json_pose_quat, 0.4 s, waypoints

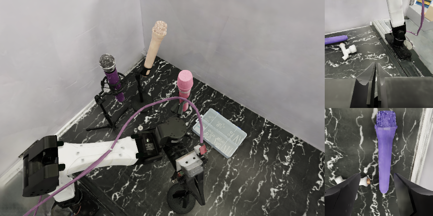R 400 -435 144, 38 -1 -92, 0 -100 1, 54. L 245 -62 281, -40 -92 -1, -92 40 6, 0. Camera 149 -3 853, 39 29 -87, 61 -79 0
{"right": {"position": [0.400, -0.435, 0.144], "rotation": [0.005, 0.981, 0.001, 0.194], "gripper": 0.054}, "left": {"position": [0.245, -0.062, 0.281], "rotation": [0.600, 0.407, -0.582, 0.368], "gripper": 0.000}}

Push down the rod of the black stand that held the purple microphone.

{"right": {"position": [0.408, -0.430, 0.153], "rotation": [-0.001, 0.973, 0.003, 0.230], "gripper": 0.055}, "left": {"position": [0.242, -0.059, 0.242], "rotation": [0.608, 0.422, -0.575, 0.349]}}
